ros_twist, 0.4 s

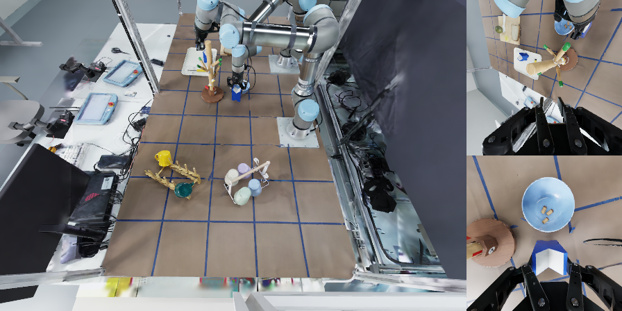R 411 94 99, -1 -1 -100, -97 24 1, 65. L 637 121 429, 30 -44 -85, -18 85 -50, 34. Camera 447 1137 1015, -2 -49 -87, -100 -1 3

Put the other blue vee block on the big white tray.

right_twist: {linear: {x: 0.078, y: -0.093, z: 0.145}, angular: {x: 0.00, y: 0.00, z: 0.00}}
right_gripper: {position: 0.025}
left_twist: {linear: {x: 0.000, y: 0.000, z: 0.000}, angular: {x: 0.00, y: 0.00, z: 0.00}}
left_gripper: {position: 0.034}
